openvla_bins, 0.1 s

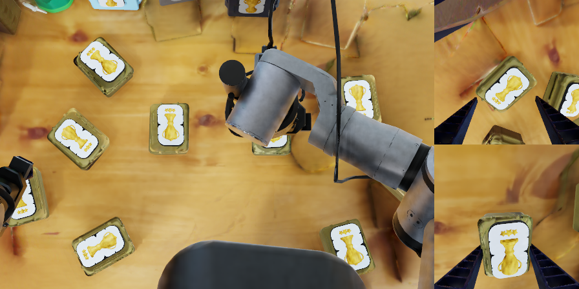R 97 -31 1117, 9 6 99, 100 0 -9, 67. L -341 94 1057, -5 -1 100, 44 -90 2, 91. Camera 1130, 0 -19 -98

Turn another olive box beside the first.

128 128 128 128 128 128 136 127 128 128 129 127 91 227
